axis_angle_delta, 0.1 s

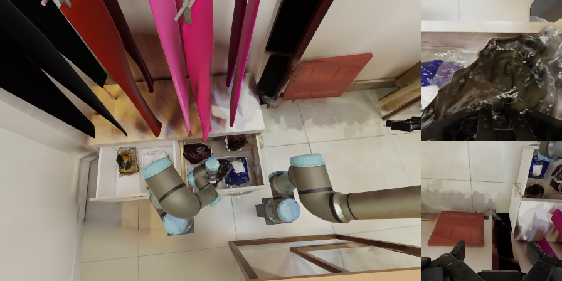R 268 -577 1103, 48 0 -88, -4 100 -2, 88. L 279 79 351, 0 1 -100, 1 100 1, 17. Camera 41 109 1764, 32 -3 -95, -10 -100 0

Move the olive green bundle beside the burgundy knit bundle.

left position: -0.5 3.1 -0.8; gripper: 0.0
